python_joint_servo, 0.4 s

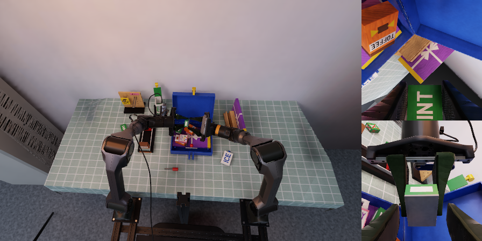R joints 17 111 -52 -61 -57 -16, 374 -4 165, 39 89 -23, 70 -13 70, 45. L joints -11 115 -66 -93 55 -2, 397 29 146, 24 -89 -39, 72 -11 69, 32. Camera -126 20 1053, 50 3 -86, 2 -100 -2
right.servo_j([0.295, 1.931, -0.906, -1.059, -0.998, -0.277])
right.gripper.move(0.045)
left.servo_j([-0.190, 2.011, -1.148, -1.631, 0.968, -0.037])
left.gripper.move(0.032)

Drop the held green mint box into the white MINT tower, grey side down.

right.servo_j([0.236, 1.871, -0.835, -1.116, -1.036, -0.266])
right.gripper.move(0.046)
left.gripper.move(0.027)
